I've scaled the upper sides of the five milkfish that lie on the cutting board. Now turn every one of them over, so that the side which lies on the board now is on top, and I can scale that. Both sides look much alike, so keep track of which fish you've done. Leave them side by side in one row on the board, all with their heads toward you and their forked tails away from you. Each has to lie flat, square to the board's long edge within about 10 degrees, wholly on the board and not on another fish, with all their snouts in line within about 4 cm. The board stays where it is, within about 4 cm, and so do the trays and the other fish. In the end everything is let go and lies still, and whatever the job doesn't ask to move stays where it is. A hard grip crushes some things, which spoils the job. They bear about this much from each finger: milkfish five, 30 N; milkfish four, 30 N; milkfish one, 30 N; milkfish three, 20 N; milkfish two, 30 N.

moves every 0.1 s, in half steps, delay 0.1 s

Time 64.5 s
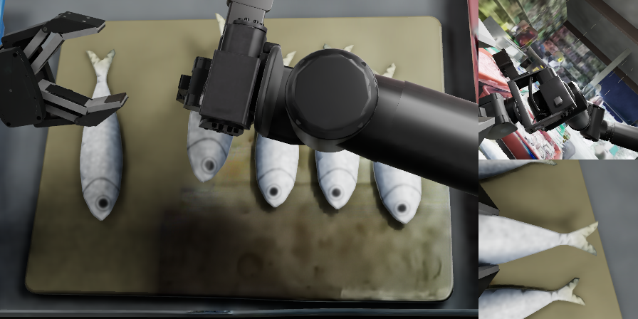C572 R478684330480593530595526484052e566630276 L459643323599491512515568428073e393629250

R492516498509490479500 L496504498
R494516500507494486500 L498504498
R500522506509496485500e483480511 L500504498
R496526500507494486500e479478511 L500504498
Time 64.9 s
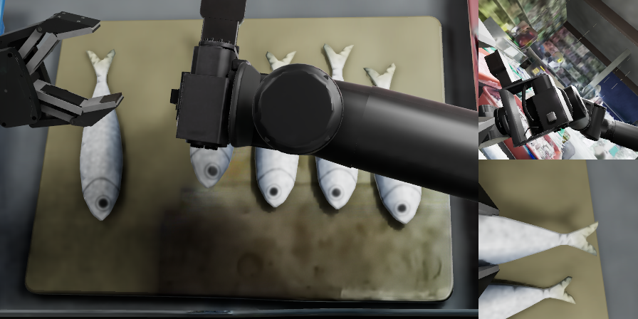C572 R477690329491594534599513490052e561628278 L458642323599490512515568428073e393629250

R498522504509492485500 L500504498
R498518504507496490500 L500504498
R496520500505496490500
R498524502505496490500
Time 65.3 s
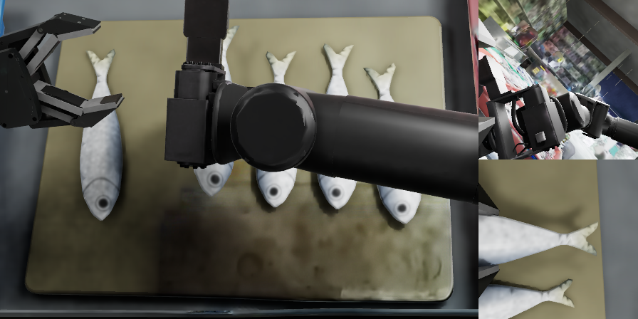C572 R477694329497592538600505494052e557626279 L458643323599490512515568428073e393629250

R498528502505496490500
R498520502504498494500
R498518498e490494503
R500520500e494496502
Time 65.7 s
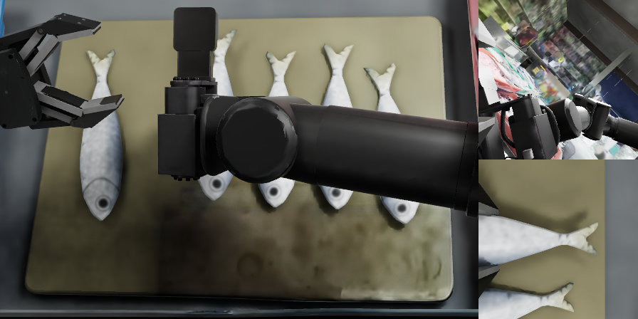C572 R477699329501592540600501496052e554626278 L458643323599491512515568428073e393630249

R502512504 Le504510494
R500506504 Le504510494
R498504502500500500517
R498502500500500500517
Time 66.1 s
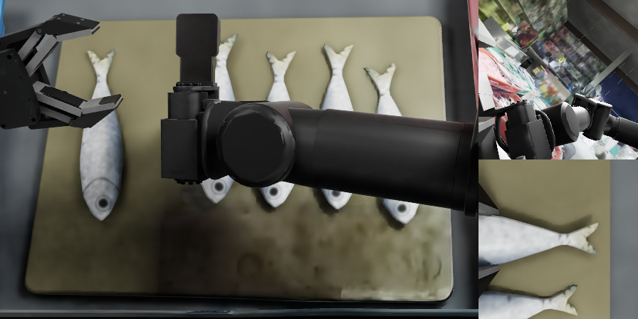C572 R477701329501591540600500496055e554626278 L458643323599491512515568428073e393630249

R498500500500500500513
hold
R498490500
R500480500
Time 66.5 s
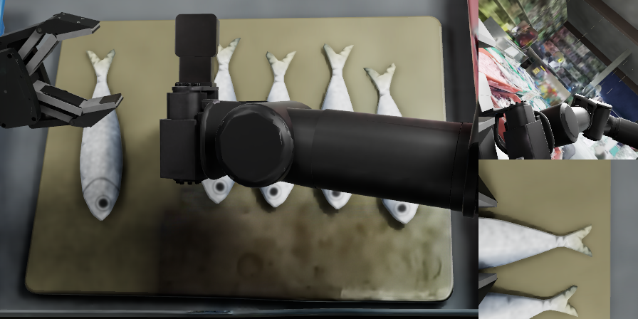C572 R477701329501592540600500496068e554626279 L458643323599490512515568428073e393631249

R500470502
R502468504
R500466504
R500478504
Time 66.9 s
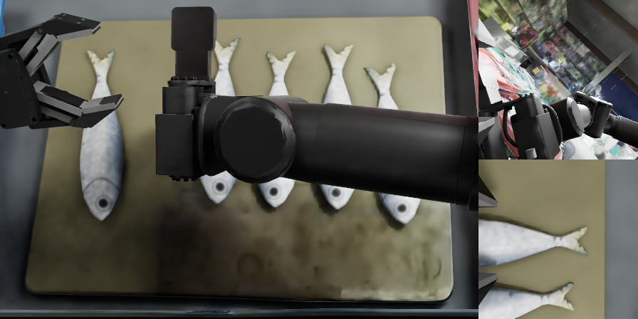C572 R477695329501592540600500497068e555624280 L458643323599491512515568428073e393631249

R510482501500500500505
R522484497500500500505e527482510
R526482496e533480510
R526482496500498500500
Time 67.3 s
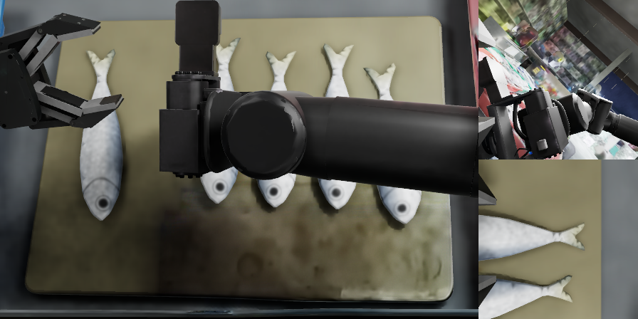C572 R480692328501592540600500497073e559622281 L458643323599491512515568428073e393631249

R526490494
R528496494
R530498494
R530500492500498500500
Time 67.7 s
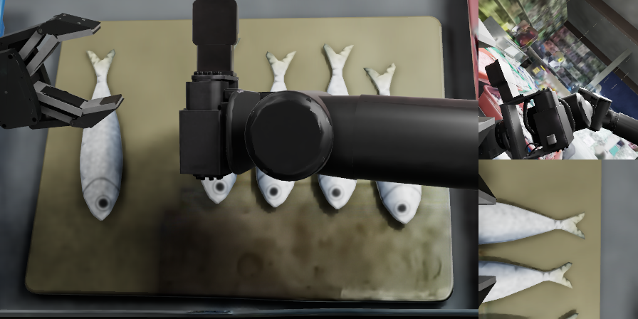C572 R485691327500592540600500498073e565621281 L458643323599491512515568428073e393631248

R529502490e530486502 Le504510494
R529502490e530484504 Le504510494
R528498496500498498500
R528498494
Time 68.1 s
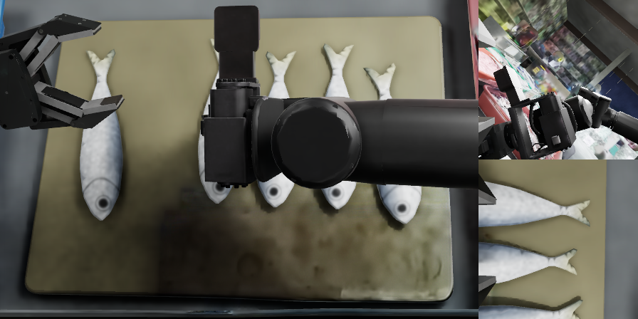C572 R490692325500592539600500499073e571619281 L458643323599491512515568428073e393632248

R528500492
R530500492500498500500
R530500492
R530500492
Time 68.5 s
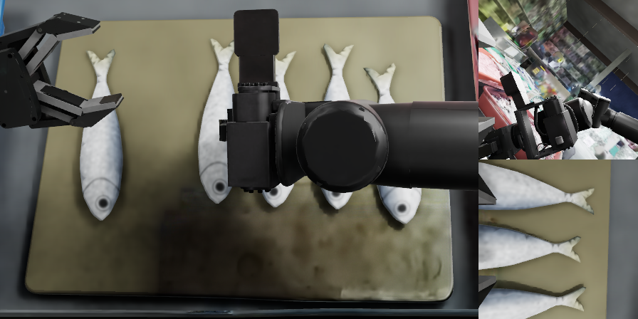C572 R496692323500592539600500500073e576618281 L458643323599490512515568428073e393632248

R530500492498498500500e528480500
R530500492e526478500
R532498496
R530500494
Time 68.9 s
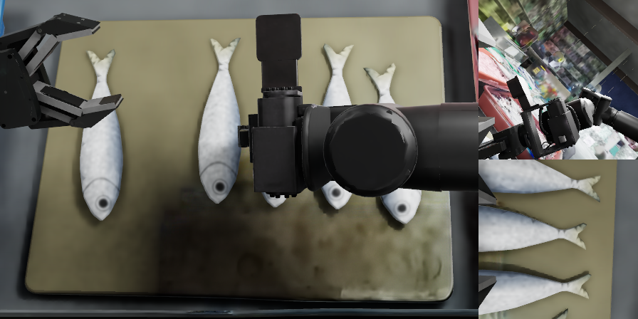C572 R502692321500593538600500501073e582616280 L458643323599491512515568428073e393632248

R528500492500498500500
R528500492
R530498492
R530498492498498500500e528482494
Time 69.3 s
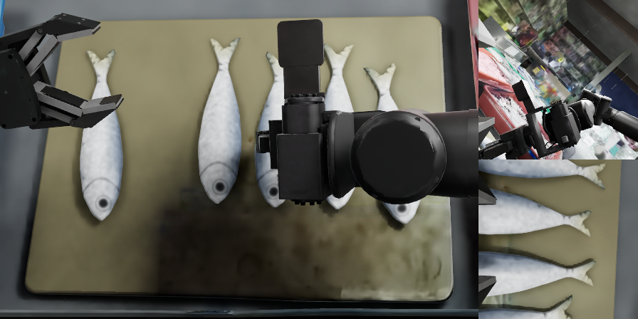C572 R507692319499593537600500502073e587615278 L458643323599491512515568428073e393632248

R530500492e526480496
R520498499
R520498497
R524498495
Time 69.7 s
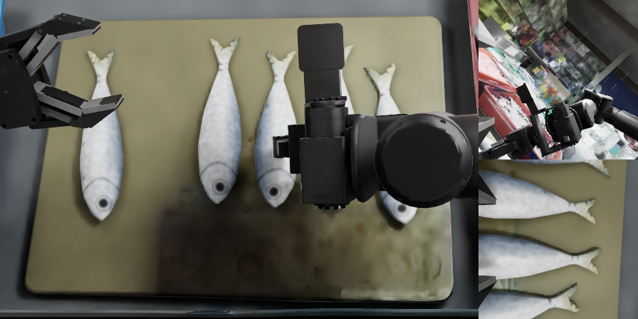C572 R511692317499593536600500503073e591613277 L458643323599491512515568428073e393632248

R530500494
R530500492498498500500
R530500492
R530498494
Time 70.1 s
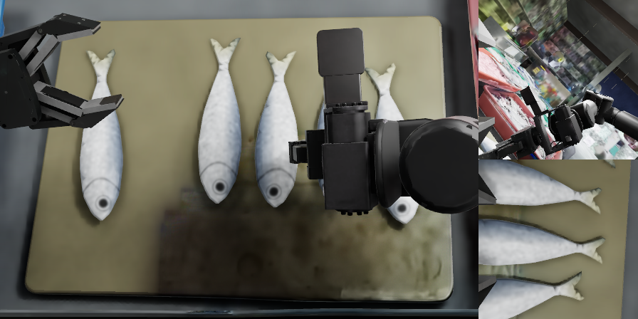C572 R517693316498593535600500504073e596612275 L458643323599491512515568428073e393632248

R528498492
R530500492500498500500
R530500492
R528498494
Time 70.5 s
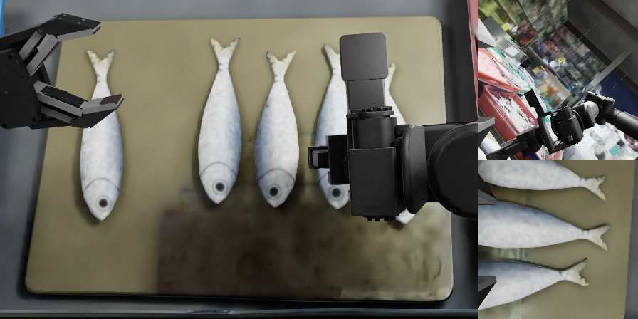C572 R523693314498594535600500505073e601611272 L458643323599491512515568428073e393632248

R522498495500498500500
R520500495
R520500497
R518498497
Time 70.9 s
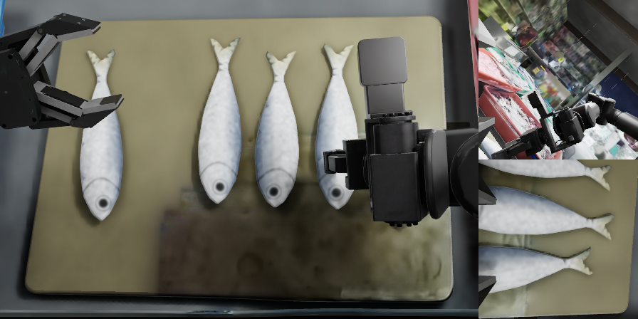C572 R527693313498594535600500505073e604610270 L458643323599491512515568428073e393632248

R516498497500498500500
R514498497
R514498497
R510498499
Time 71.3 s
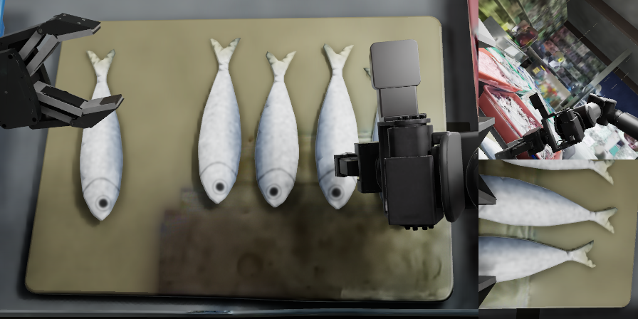C572 R530693312498594535600500506073e607609269 L458643323599491512515568428073e393632248

R510500499
R510498499
R510498497
R510498497
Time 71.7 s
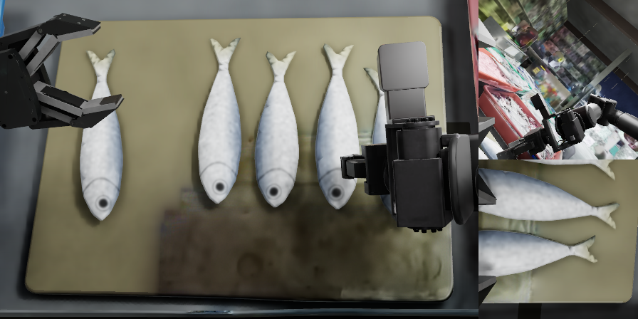C572 R531693311498594535600500506073e608609267 L458643323599491512515568428073e393632248

R510500497498500500500
R510498499
R510498501 Le504508496
R510498501 Le504508496
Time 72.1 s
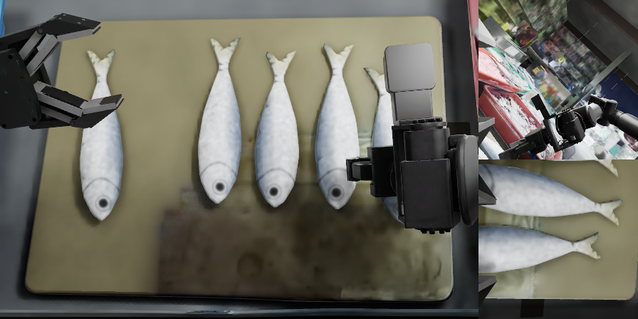C572 R533693311498594534600500506073e609608266 L458643323599491512515568428073e393632248

R510498497
R510498497
R508500500500498500500
R504498502
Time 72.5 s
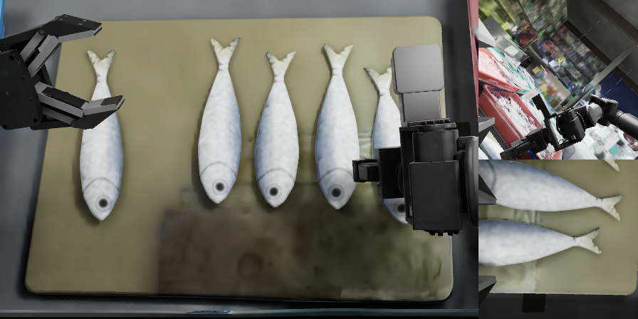C572 R534693310497594533600501507073e611608265 L458643323599491512515568428073e394633247

R504498504
R504498502
hold
hold
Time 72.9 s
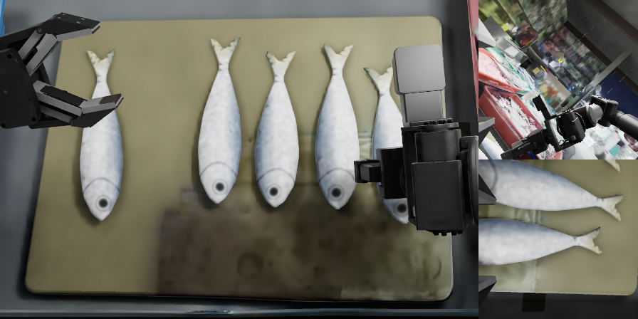C572 R535693310497594533600500507073e611608265 L458643323599491512515568428073e394633247

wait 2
R500510502 L502502502496500498500
R502520502 L504502502492500496500
R502530500 L508504502486500495500
R500534498 L510504503484500495500
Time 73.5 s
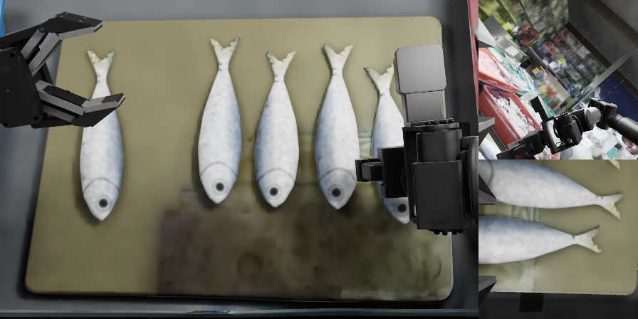C572 R535696311497594534600500507073e611609265 L459643324599489512517563424073e393633247

R500522496 L504504502490498497500
R500520496 L506504504484498495500
R498524498 L510506505475498491500
R500524496 L514506505471500490500
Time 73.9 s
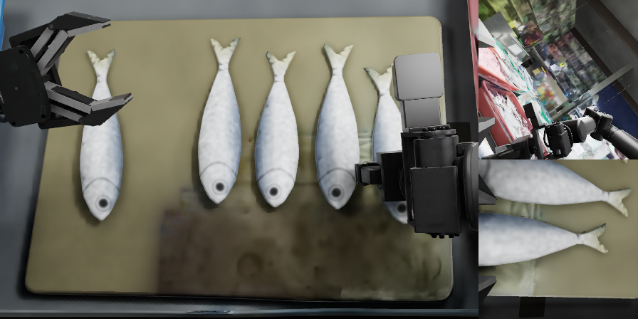C572 R535700311497594534600500507073e610610266 L461644325598486515520552417073e393633246

R500518496 L514508505471500492500
R498510498500500500494 L516508503471500492500
R498504498500500500494 L516508505471498490500
R498502498500500500489 L516510505471498490500
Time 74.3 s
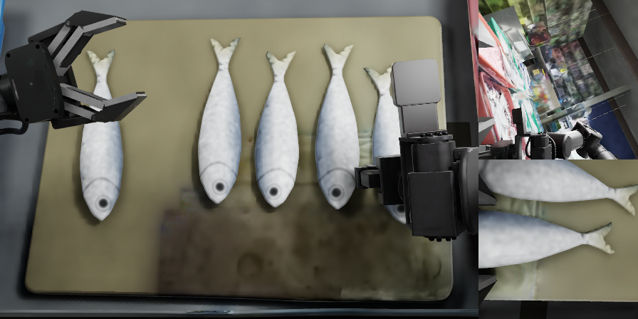C572 R535702311497594534600500507068e609611266 L464645326597483519524532408073e391632244

R498502498500500500489 L514508505471500490500
R500502498500500500489 L514508505471500490500
R500502498500500500489 L514508505471498492500
R500500498500500500489 L514508505471498492500
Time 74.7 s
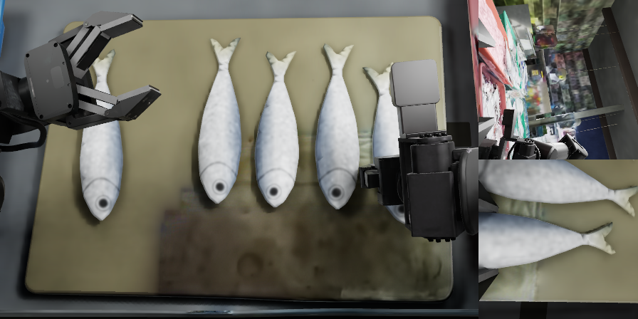C572 R535702310497594534600500508056e609611266 L468646328595480524526511404073e391632243

R500500498500500500489 L514506505471500490500e497506486
R500500500500500500489 L514508505471500490500e499508488
R500500500500500500489 L514504507471498490500
R500490500500500500494 L514504507471498490500
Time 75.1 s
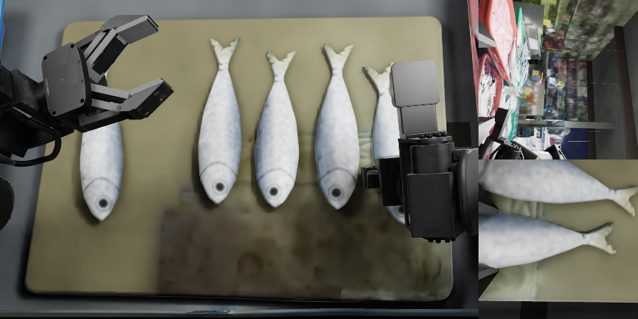C572 R535702310497594534600500507052e609611266 L471648329593478529527488404073e390633241

R500480500500500500494 L514506505471498490500
R496470502500500504494 L512508503478498493500
R493464510500500508504 L508506504484500497500
R491464513501498510500 L504504504486500497500
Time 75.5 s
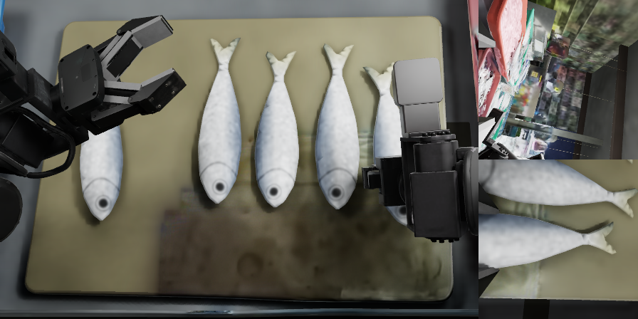C572 R535698310495594533600503507052e611610265 L474649330592478533526471408073e390632241

R489464513503498510500e513496487 L504502506486498495500
R492474508502500506500e509502489 L504502504492498496500
R490478507503500510500 L504504502492500498500
R486476507501500514500 L504504504488500497500
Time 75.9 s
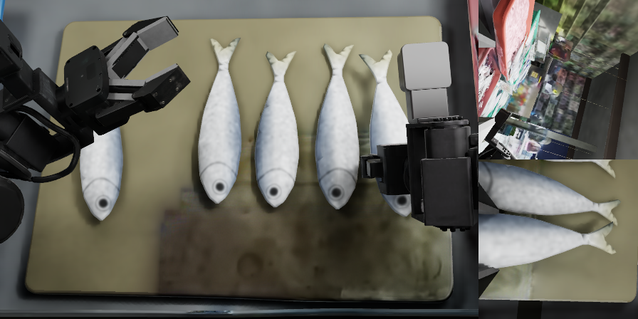C572 R533694311489593534599509508052e613609263 L475649331591478535525463411073e389632241

R485472511501500516500 L506502504488500497500
R483470513501498516500 L506502506488498497500
R487470515503498514500 L504502506490498497500
R485472517503500518500 L504502504488500497500
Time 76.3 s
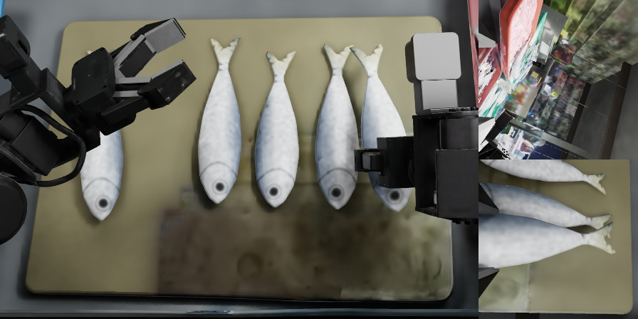C572 R530689312478592534598520509052e615608261 L476650332590479537525455414073e389632241

R479474515501500522500 L506504506484498495500
R479476515501498522500 L508502506484498495500e502506496
R487484513501498518500 L506502504488500497500
R487484513501500518500 L504500504488498495500
